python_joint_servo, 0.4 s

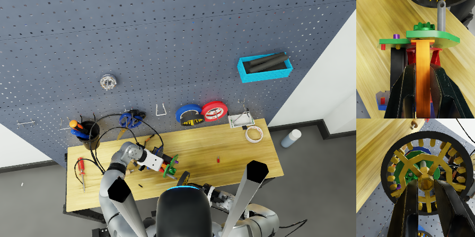R joints -27 -46 76 14 -81 13 -44, 200 -38 98, 42 89 -21, -36 37 86, 17. L joints -60 37 -53 53 -4 -40 -67, 287 69 115, -11 -62 -78, -85 47 -26, 13. Camera 6 17 1128, 43 -3 -90, -4 -100 1
right.servo_j([-0.471, -0.810, 1.324, 0.251, -1.407, 0.219, -0.762])
right.gripper.move(0.017)
left.servo_j([-1.041, 0.653, -0.932, 0.934, -0.066, -0.705, -1.167])
left.gripper.move(0.013)

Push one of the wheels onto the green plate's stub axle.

right.servo_j([-0.490, -0.768, 1.333, 0.270, -1.499, 0.300, -0.697])
right.gripper.move(0.000)
left.gripper.move(0.000)
